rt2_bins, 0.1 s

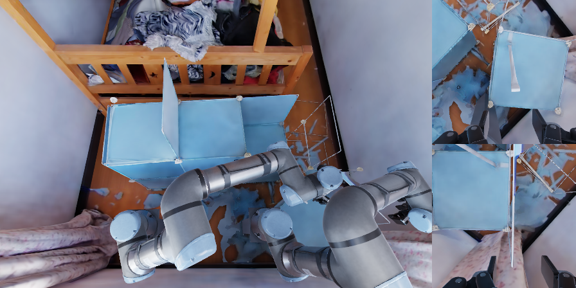R 37 -837 794, 0 0 -100, 63 -78 0, 56. L 119 -478 784, -3 -16 -99, -68 -72 14, 57. Camera -31 -54 1786, 37 -1 -93, -2 -100 0

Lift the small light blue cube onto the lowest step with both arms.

0 128 128 128 128 128 128 90 128 128 128 128 128 128 88
